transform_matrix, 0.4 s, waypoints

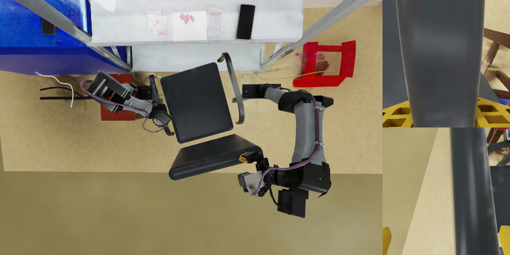R -349 -187 248, -18 58 -79, 97 24 -5, 93. L -103 228 -144, -1 2 -100, -26 97 2, 31. Camera -123 -5 866, -8 4 -100, -1 -100 -4
right matrix: -0.165 0.970 -0.181 -0.349 0.778 0.241 0.581 -0.187 0.607 -0.045 -0.794 0.248; gripper: 0.093
left matrix: -0.966 -0.259 -0.007 -0.103 -0.260 0.965 0.023 0.228 0.001 0.024 -1.000 -0.144; gripper: 0.031

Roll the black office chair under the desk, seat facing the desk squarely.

right matrix: -0.243 0.961 -0.133 -0.320 0.872 0.277 0.404 -0.149 0.425 -0.018 -0.905 0.213
left matrix: -0.965 -0.263 -0.007 -0.105 -0.263 0.965 0.022 0.226 0.001 0.023 -1.000 -0.135; gripper: 0.093
